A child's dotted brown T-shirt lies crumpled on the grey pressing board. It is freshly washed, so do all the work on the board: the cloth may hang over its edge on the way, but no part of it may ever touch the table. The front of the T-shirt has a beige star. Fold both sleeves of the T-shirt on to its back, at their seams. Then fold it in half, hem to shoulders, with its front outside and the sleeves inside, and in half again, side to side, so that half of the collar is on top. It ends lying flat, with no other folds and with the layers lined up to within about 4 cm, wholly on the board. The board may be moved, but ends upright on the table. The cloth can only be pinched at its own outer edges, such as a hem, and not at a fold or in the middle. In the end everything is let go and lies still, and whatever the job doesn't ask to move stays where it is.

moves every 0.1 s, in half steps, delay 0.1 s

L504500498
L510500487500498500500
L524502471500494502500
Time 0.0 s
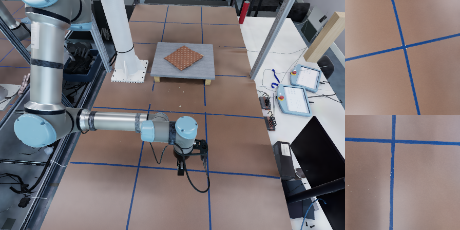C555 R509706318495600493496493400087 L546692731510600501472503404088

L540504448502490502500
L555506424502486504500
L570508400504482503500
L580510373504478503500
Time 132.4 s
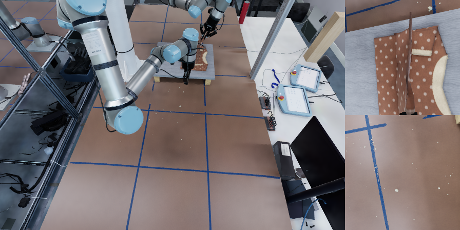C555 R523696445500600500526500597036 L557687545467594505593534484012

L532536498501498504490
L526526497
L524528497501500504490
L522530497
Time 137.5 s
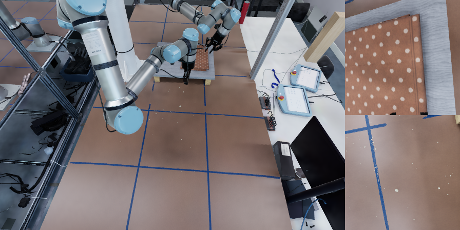C555 R523696445500600500526500597036 L570712543460591506590541485037

hold
hold
L501502504
L501502504
L502490502
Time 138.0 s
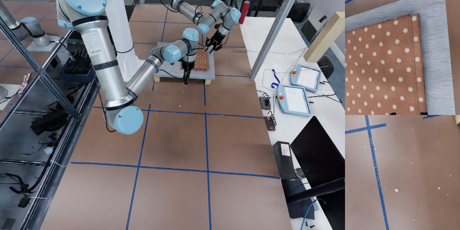C555 R523696445500600500526500597036 L570712543460592506590540485037

L502476502
L504464501
L504460499
L504466498
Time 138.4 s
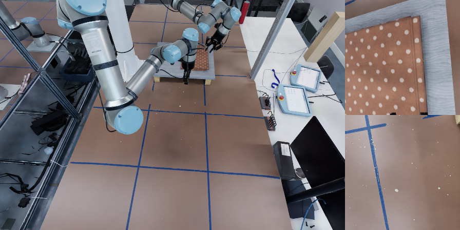C555 R523696445500600500526500597036 L570710544460591506590541485037

L503476496
L501482494
L501488496
L501490496
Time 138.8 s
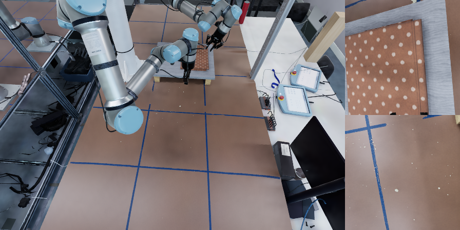C555 R523696445500600500526500597036 L570708544460591506590541486037

L501492496
L501494496
L501496496
hold
